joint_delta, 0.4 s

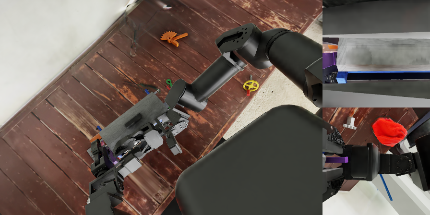R joints -51 -33 110 -85 6 -22 -28, 309 123 192, 25 96 -10, 68 -10 73, 29. L joints -9 50 -58 -114 -37 36 -16, 409 148 104, 66 -30 -69, -69 11 -71, 31. Camera 180 48 953, 18 -20 -96, -75 -66 0

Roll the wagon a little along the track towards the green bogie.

R487413513428523487492501 L524572528380509545468501
